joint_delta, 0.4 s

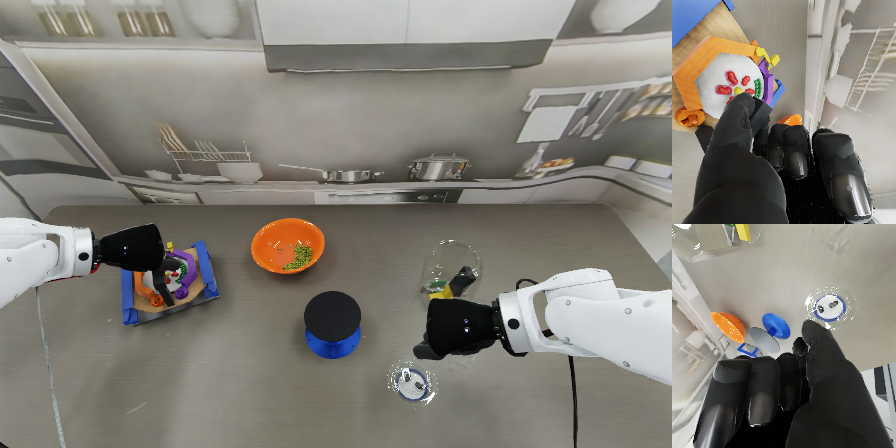R joints -3 -29 -34 -92 -74 -21 -37, 401 -187 123, 0 0 -100, -32 -95 0, 0, tips -6 -139 170, -11 -153 162, -13 -137 112, 1 -131 102, 13 -132 90. L joints 26 -41 -1 -45 98 -14 53, 582 343 117, 32 12 -94, 42 -91 2, 18, tips 5 134 181, 1 168 179, 2 139 117, 13 138 106, 27 128 86. Camera 118 -33 696, 71 2 -70, 2 -100 -1

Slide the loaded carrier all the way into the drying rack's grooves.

Rt500500500i500500500r500500500 L497485503529504499513491t499500500i500500500r500500500
